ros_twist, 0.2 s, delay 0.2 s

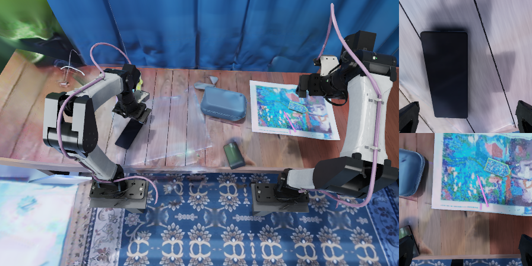R 269 -357 310, 45 -1 -89, -2 -100 0, 90. L 279 275 99, 3 2 -100, -35 -94 -3, 85. Camera -189 20 854, 47 -1 -88, 2 -100 2

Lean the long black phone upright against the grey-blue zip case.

right_twist: {linear: {x: 0.000, y: 0.000, z: 0.000}, angular: {x: 0.00, y: 0.00, z: 0.00}}
right_gripper: {position: 0.090}
left_twist: {linear: {x: 0.000, y: 0.039, z: -0.001}, angular: {x: -0.02, y: 0.02, z: 0.01}}
left_gripper: {position: 0.090}
